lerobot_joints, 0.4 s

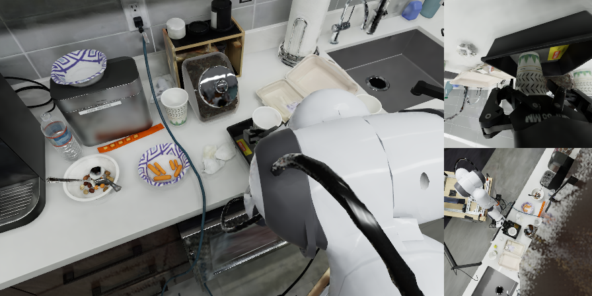R joints -18 22 -23 -147 -8 225 11, 483 -386 79, 64 -51 -57, 62 78 -2, 88. Camera 166 107 758, 42 -41 -81, -69 -72 0
{"j1.pos": -18.0, "j2.pos": 21.8, "j3.pos": -23.1, "j4.pos": -147.2, "j5.pos": -8.1, "j6.pos": 224.5, "j7.pos": 10.9, "grip.pos": 100}

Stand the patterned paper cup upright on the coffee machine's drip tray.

{"j1.pos": -20.1, "j2.pos": 24.1, "j3.pos": -22.2, "j4.pos": -144.8, "j5.pos": -11.1, "j6.pos": 224.7, "j7.pos": 12.8, "grip.pos": 100}
